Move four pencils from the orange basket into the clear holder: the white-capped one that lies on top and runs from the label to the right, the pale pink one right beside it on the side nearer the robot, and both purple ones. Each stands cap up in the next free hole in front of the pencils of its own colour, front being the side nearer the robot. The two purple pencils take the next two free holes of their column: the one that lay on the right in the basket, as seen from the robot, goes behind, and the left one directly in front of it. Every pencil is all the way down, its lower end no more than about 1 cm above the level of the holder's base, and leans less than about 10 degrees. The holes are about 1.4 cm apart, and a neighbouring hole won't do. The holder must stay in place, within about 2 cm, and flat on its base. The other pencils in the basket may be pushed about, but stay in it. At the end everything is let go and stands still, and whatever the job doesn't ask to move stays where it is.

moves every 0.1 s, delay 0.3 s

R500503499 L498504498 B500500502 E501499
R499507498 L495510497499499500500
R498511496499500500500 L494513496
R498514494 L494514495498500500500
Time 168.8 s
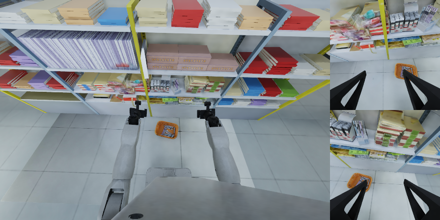C558 R585680361508559580599485501089e578652209 L447683364496561579599512496089e452652212 E500558

R497520492498500501500 L490522492497500499500
R497525490497500501500 L485530489496499499500
R496527489497500501500 L482536486495499499500
R496526489497501501500 L484537485495499499500
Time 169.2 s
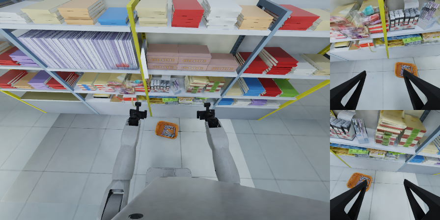C558 R585683361508559580599485501089e578652208 L446687362497563578599511495089e451652211 E500558

R494527489497500502500 L484535486495499500500
R494518493 L488523491497499500500
R496519493498500501500 L489523491497499500500
R495523491498500501500 L487528490497499499500
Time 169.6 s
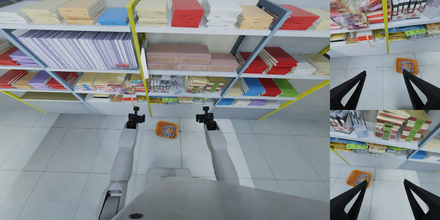C558 R585693357508562578599486501089e577652206 L441700357497568574599510495089e449652209 E500558

R494529489497500501500 L485533488496499499500
R494523490497500501500 L486525490497499500500
R493522491497500501500 L487524490497499500500
R494524491498500502500 L487529489496499499500
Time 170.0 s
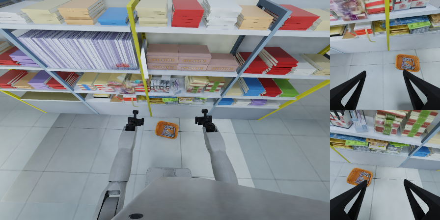C558 R585700354507564576599487501089e576652205 L437710353498571570599509495089e448652209 E500558

R493526490498500502500 L485533488496499499500
R494522490 L487524491497499500500
R494522490498500501500 L487522492497499500500
R494524491498500501500 L487527491497499499500
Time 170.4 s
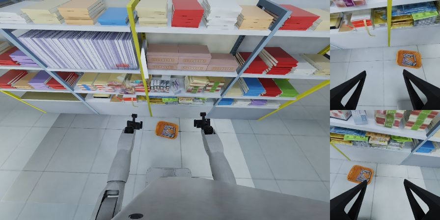C558 R584709351507566574599488502089e575652204 L433722349498575566600508495089e446651208 E500558

R494528489497501501500 L484532490496499499500
R494521492 L487523492497499500500
R493520493498500501500 L487521494497499500500
R493524491498500501500 L487525493497499500500
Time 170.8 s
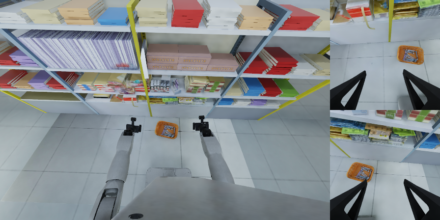C558 R583719347506569572599489502089e574652203 L429733344498578562600506494089e444651209 E500558

R494528489497500502500 L485530491497499500500
R494520492 L488522493
R494519494498500501500 L489523492497499500500
R493522493498500501500 L488527492496499499500
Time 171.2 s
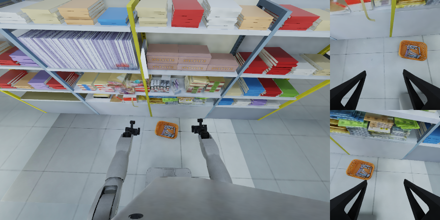C558 R582728344506571570600490501089e573652203 L424743340498581558600506495089e443651212 E500558

R492526492498500501500 L485529493496499499500
R493519494 L488520495
R494519494498500501500 L489521494498500500500
R494522494498500501500 L489527492497500500500
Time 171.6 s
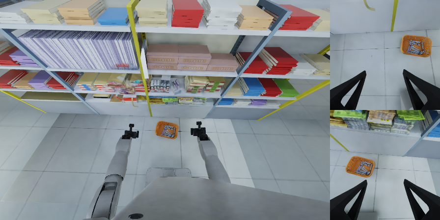C558 R581737340505573568600491501089e572652204 L420754335499584554600505495089e441651216 E500558

R493524494498500501500 L486531491495499500500
R493518494 L488520495
R493518494498500501500 L489519497498499500500
R494522494498501502500 L488525494497500500500
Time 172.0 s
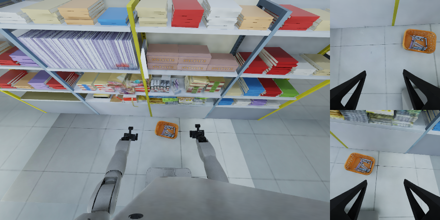C558 R580746337505575566600492502089e572652206 L416765331499587550600504495089e440650222 E500558

R493526493497501502500 L487531491496500500500
R494518495 L489519496
R494517495 L491514501498499500500
R495511498 L494511502
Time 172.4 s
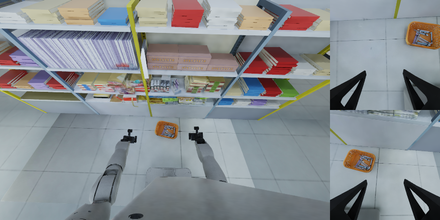C558 R579755333505577563600493501089e571652208 L411776326499589545600503495089e439648231 E500558

R494515497498500501500e503510501 L491519497497499499500
R493521493497500501500e504520496 L489526495497499499500
R495520494 L490523497
R500525492498500500500 L491525495497499501500
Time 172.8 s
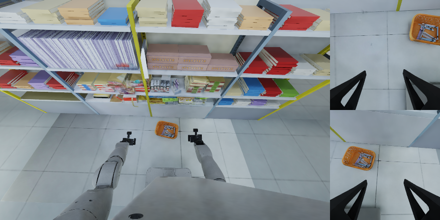C558 R578761331504579562600494501089e570653210 L408783322499591541600503496089e439645245 E500558

R501519492 L495519497
R499523492498501500500 L493524491497500500500
R498515495 L495519494
R497521493499501501500 L491524490497500500500
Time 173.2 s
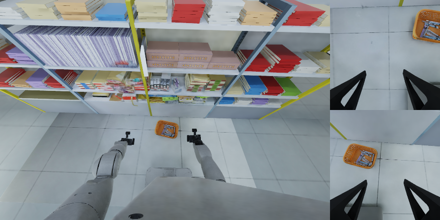C558 R579760325503580560600495502089e573652205 L407782318499592539600503496089e441639250 E500558

R498516495 L493519493
R498514495 L496516495
R497518493498500500500 L494521491498499500500
R497514496 L495518493
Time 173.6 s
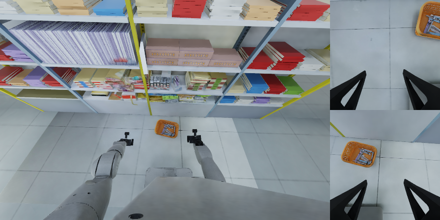C558 R576759329503581559600495501089e570651208 L402782321500593536600502496089e437639256 E500558

R497521493498500501500 L492524489497499500500
R497516494 L494520493
R497522492 L492525490497500500500
R497517494 L495520493
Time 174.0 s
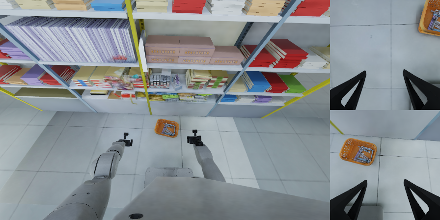C559 R576760323502582557600496502089e572653202 L400784314499594534600502497089e437640250 E500558

R498514495499501500500 L495516495
R497518493498501500500 L494521491498500500500
R498514496e504517495 L494518493
R496521493498500501500e504522495 L492524489497499501500
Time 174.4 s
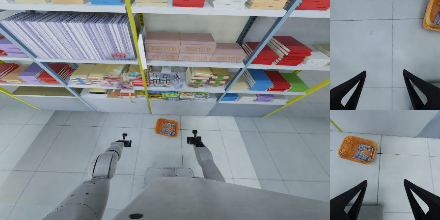C559 R574759321502583556600496501089e570653200 L396784313500595531600502497089e433640251 E500558

R496516494 L494520492497500500500
R498522492498500500500 L493525490497500500500
R499516494 L494520493
R498513496 L495516495
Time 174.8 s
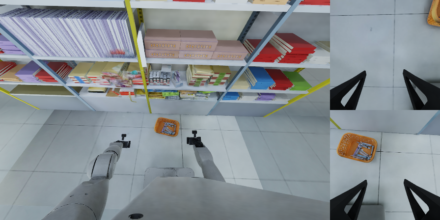C558 R572758323502584554600497500089e569653202 L393784315500596528600501496089e431640255 E500558

R497518494498501501500 L494520491498499500500
R498515496 L495518494498500499500
R498521493 L492524490497500500500
R498516494 L493520492
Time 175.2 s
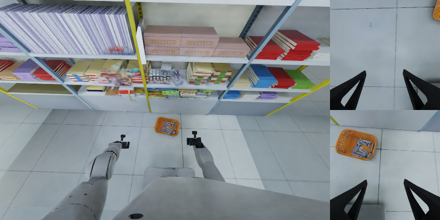C558 R572756321502585553600497501089e571651201 L392783312500597526600501497089e431639254 E500558

R497523491498500500500 L492525489497499501500
R498517493 L494520492497500500500
R498512497 L495516496
R497517495499501501500 L493520493498499501500
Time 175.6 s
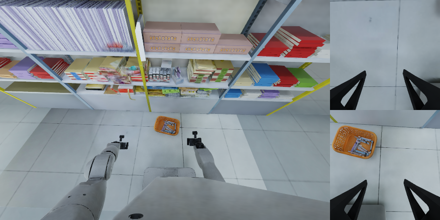C557 R575753323501586552600497502089e574649202 L392781311500597523600501498089e433637256 E500558

R497515495 L494518494498499500500
R497522492498500500500 L493524490498500500500
R497516494 L494520493498500500500
R497522492498500500500 L492525489497499501500
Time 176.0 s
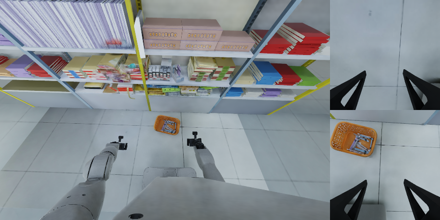C559 R571756314502586551600498500089e569653193 L386785304500598519600501497089e428641250 E500558

R498516495 L494520493498500500500
R498513496 L496516496
R497518494498501501500 L493520491498500500500
R497515495 L494518493
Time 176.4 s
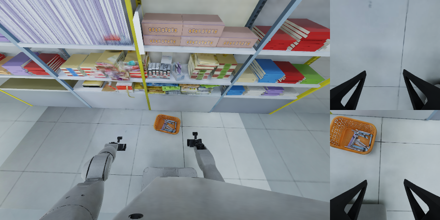C559 R570754313502587549600498500089e568652192 L382784303500599516600501497089e425640251 E500558

R497521493 L492525489497499501500
R497516494e504520493 L495521493497500500500
R496523491498501500500e503524493 L493525490497500500500
R496517494 L493520494498500499500
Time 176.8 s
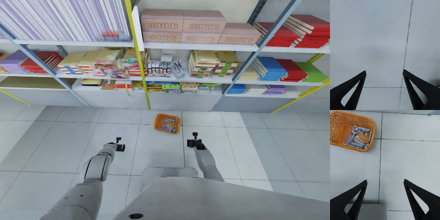C558 R572753311502588547600499499089e570653190 L383785301500599514600501497089e427640252 E500558

R499513496 L494516496
R498516495499500500500 L493520492498499501500
R499514496 L494518494498500501500
R498520493498500501500 L493524490498500501500
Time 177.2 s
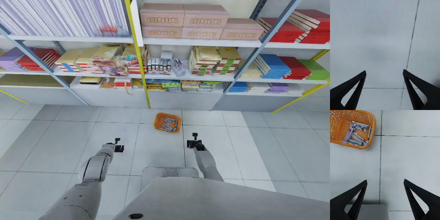C558 R570748311501589546600499499089e569649190 L379780300501599511600500497089e424636252 E500558

R498515494 L494520493498500500500
R498519493498500500500 L492524490497499500500
R498514495 L494519494
R498512497 L496516496
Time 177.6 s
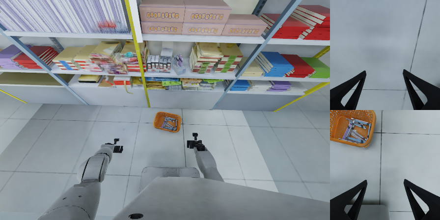C558 R570747310501590544600500499089e571650188 L378781297500600508600500498089e425637252 E500558

R498513496 L495518494498500500500
R497515495499501500500 L494521491497500500500
R497518493 L492522492
R498517494498500501500e504520494 L494520494498500500500
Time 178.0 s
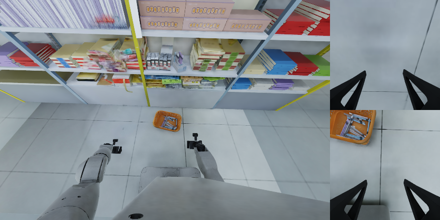C558 R567742308500590543600500500089e570647186 L374778293500600506600500500089e422635250 E500558

R498514495e505517496 L496517493
R499512497 L497514495
R500511496 L497511496499500500500
R498508496 L498508497
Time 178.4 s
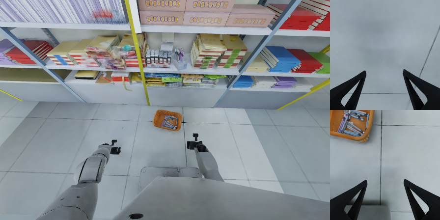C558 R573745310500591542600500500089e576651189 L377782294500600502600500500089e426639253 E500558

R498508497499501500500 L498507498
R498507498 L498508498
R497507498e504510499 L497510497499500500500
R497506498e505508499 L498509496
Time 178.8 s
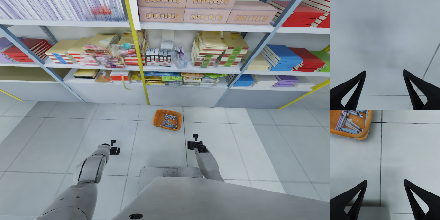C558 R573743304500591541600500499089e576649182 L376780289500600501600500499089e425637249 E500558

R497505498 L499506497
R500504498 L500504498
R500502499 L500503499
R500502499 L500502499
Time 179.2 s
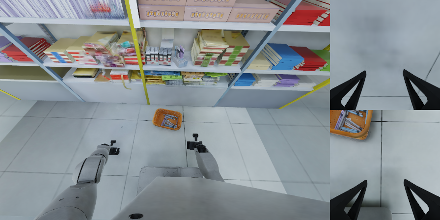C558 R570743305500591541600500498089e575650183 L373781290500600500600500499089e423638250 E500558

R499502499 L500502499
R499502499 L500502499
R499502498 L500502499
R499502499 L500502499
R500502499 L500502500
R499502499 L500502500
R499502499
R499502499 L501502500
R500502499 L501502500
R500502499
R499502499 B504503500
R500502499 B508505500
R500502499 B513508500
B515510500
B517511500
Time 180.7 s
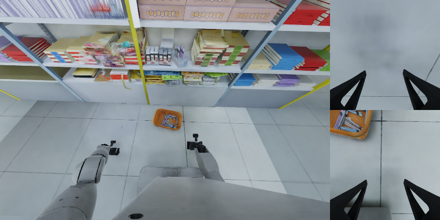C558 R570743305500591541600500498089e575650183 L373781290500600500600500499089e423638250 E500558

B517511500
B517511500
B517511500
B516511500
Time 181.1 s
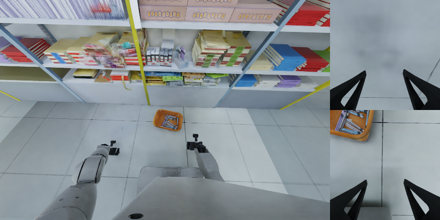C559 R566742303501591541600500497089e570648181 L369779290500600500600500498089e418636250 E500558

B516511500
B516511500
B517511500
B517511500
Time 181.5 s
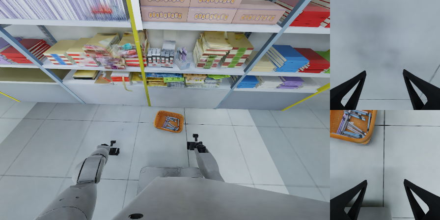C558 R567741306501591541600500498089e571648185 L370779293500600500600500498089e419636253 E500558

B517511500
B517511500
B517511500
B517511500
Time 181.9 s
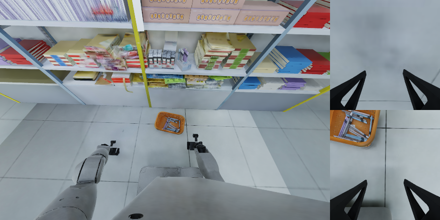C558 R571740306500591541600500498089e575647185 L373778292500600500600500499089e423635252 E500558

B516511500
B516511500
B516511500
B517511500
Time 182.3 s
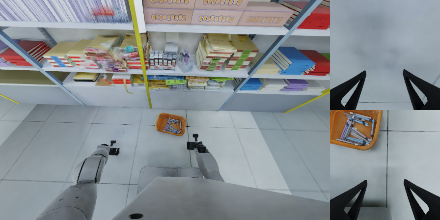C559 R567741301501591541600500497089e570647179 L370778289500600500600500497089e419635249 E500558

B517511500
B517511500
B517511500
B517511500
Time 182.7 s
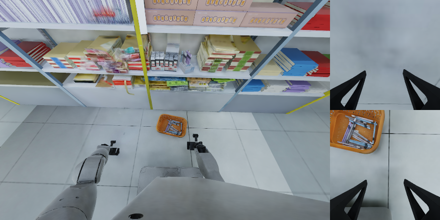C558 R571740307501591541600500498089e574647186 L373778293500600500600500498089e423635253 E500558

B517511500
B517511500
B516511500
B516511500
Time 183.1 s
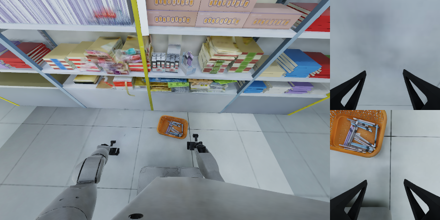C558 R566740304501591541600500497089e569646182 L369777291500600500600500498089e418634251 E500558

B516511500
B517511500
B517511500
B517511500
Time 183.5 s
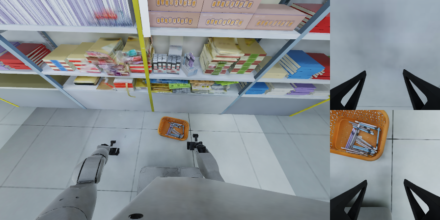C558 R573741310500591541600500499089e578648188 L376779293500600500600500499089e426636254 E500558

B517511500
B516511500
B516511500
B516511500
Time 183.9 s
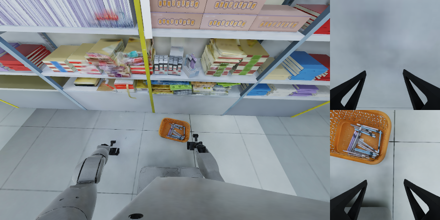C558 R564740305500591541600500499089e568646184 L367777290500600500600500499089e416635250 E500558

B517511500
B517511500
B517511500
B517511500
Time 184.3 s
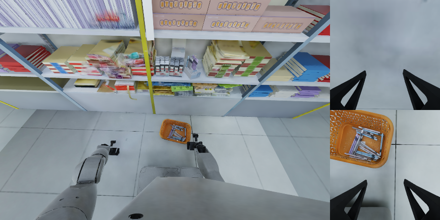C558 R572741302501591541600500498089e576648180 L375779287500600500600500498089e425636248 E500558

B517511500
B517511500
B516511500
B516511500
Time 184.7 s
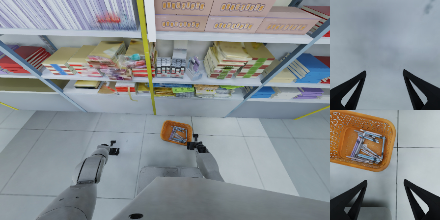C558 R570744305500591541600500498089e574650183 L372781290500600500600500499089e422638250 E500558

B516511500
B517511500
B517511500
B517511500
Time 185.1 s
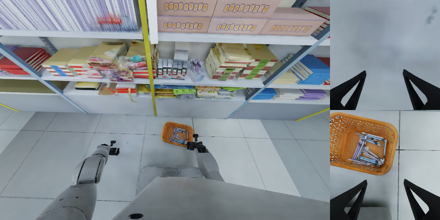C559 R572742302501591541600500498089e576648180 L375779288500600500600500498089e425637249 E500558

B517511500
B516511500
B516511500
B516511500
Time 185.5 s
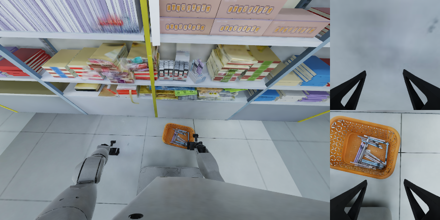C558 R568738307501591541600500498089e572645185 L371776293500600500600500498089e421633253 E500558

B517511500
B517511500
B517511500
B517511500
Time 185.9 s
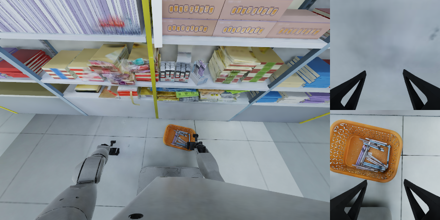C558 R568742305500591541600500499089e573649183 L371780289500600500600500499089e421637250 E500558

B517511500
B517511500
B517511500
B516511500
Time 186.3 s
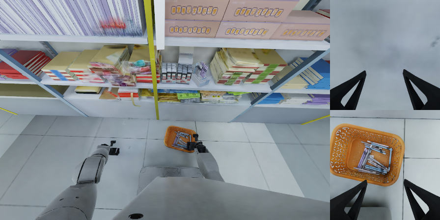C559 R568743304500591541600500499089e574649182 L371780287500600500600500500089e422638248 E500558

B516511500
B516511500
B517511500
B517511500
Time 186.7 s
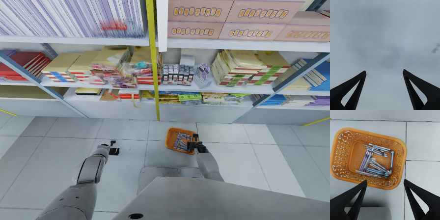C558 R568744307500591541600500499089e573651186 L371782291500600500600500499089e421639252 E500558

B517511500
B517511500
B516511500
B516511500
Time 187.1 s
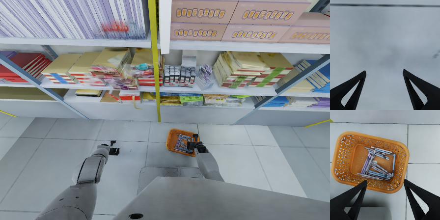C558 R570741304501591541600500498089e573647182 L372778290500600500600500498089e422635251 E500558

B516511500
B517511500
B517511500
B517511500
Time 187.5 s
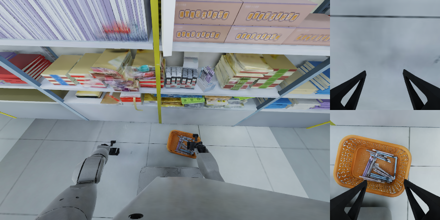C558 R569739311501591541600500498089e573645190 L371776297500600500600500498089e421634258 E500558

B517511500
B517511500
B517511500
B516511500
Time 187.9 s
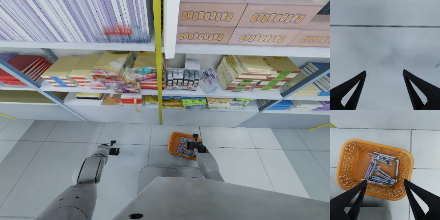C558 R569741305500591541600500499089e574647183 L372778289500600500600500499089e422635250 E500558

B516511500
B512508500
B508506500
B504503500
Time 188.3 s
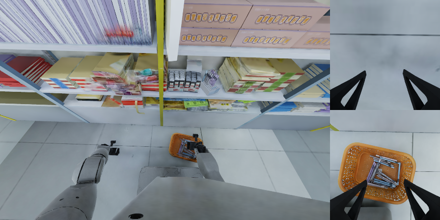C558 R573742301500591541600500499089e578649180 L376780285500600500600500500089e426637245 E500558

hold
hold
hold
R501502499500504502460
